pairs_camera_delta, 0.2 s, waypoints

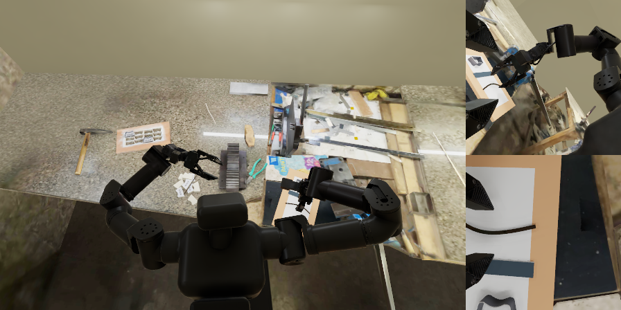R 339 247 1264, 1 47 88, 33 -84 44, 57. L -61 74 1123, 92 39 -8, -38 92 12, 62. Camera 1289, -2 -47 -88

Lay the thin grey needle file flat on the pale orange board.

R: position x=+1 y=-3 z=-4 rotation rx=-0.2 ry=+0.3 rz=+0.1 grip=+5 | L: position x=+0 y=+0 z=+0 rotation rx=-0.1 ry=+0.1 rz=-0.2 grip=+1
